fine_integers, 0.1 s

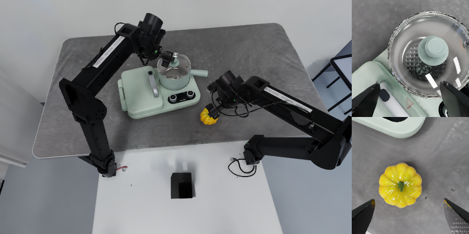R 194 -174 127, 32 18 -93, 55 -84 3, 76. L 392 55 220, 45 -24 -86, -50 -86 -2, 69. Camera -195 21 816, 46 -2 -89, -8 -100 -2
19436,-17438,12732,-28791,-8622,-5644,7551,39222,5496,22044,28159,-7679,7765,6850

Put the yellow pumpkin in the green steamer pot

19085,-17042,12462,-28833,-8995,-4780,7474,39858,3930,21768,28235,-8324,6811,6794
